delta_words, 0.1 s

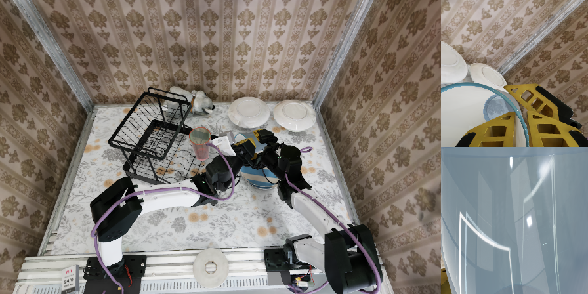R 124 709 499, -54 17 83, -22 92 -33, 77. L 105 660 468, 54 -2 84, 56 -74 -37, 7. Camera 924, 1 83 56, 100 -1 0

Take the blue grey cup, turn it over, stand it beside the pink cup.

R up 2 tipaway 1 close 41 L right 1 down 2 near 3 cw 1 close 7
